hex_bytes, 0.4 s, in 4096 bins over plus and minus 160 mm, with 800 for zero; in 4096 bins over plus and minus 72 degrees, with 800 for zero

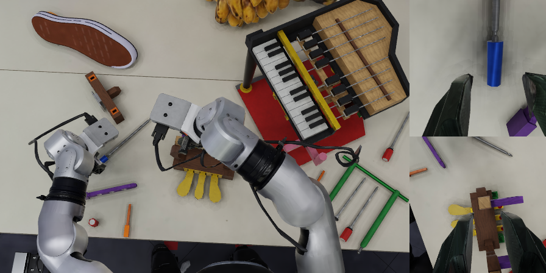R -37 733 240, -40 90 15, 33 0 94, 25. L -249 900 232, 10 99 10, 70 0 -72, 43. Camera 933, 0 95 31, 100 0 0

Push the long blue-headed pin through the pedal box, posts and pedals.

800800800800800800B097FF80389480080080076F
